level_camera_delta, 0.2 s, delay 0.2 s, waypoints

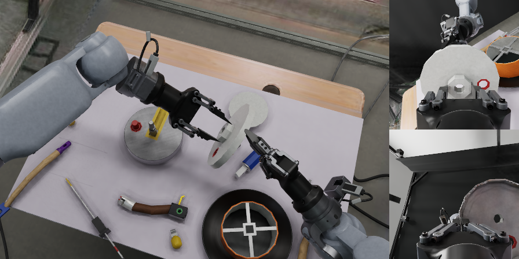R 106 749 310, -68 -35 65, -27 94 22, 3. L 60 809 340, 79 55 -27, -54 42 -73, 44. Camera 983, 0 92 39, 100 0 0

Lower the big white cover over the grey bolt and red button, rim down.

R499500499500500500514 L501501499499501499456
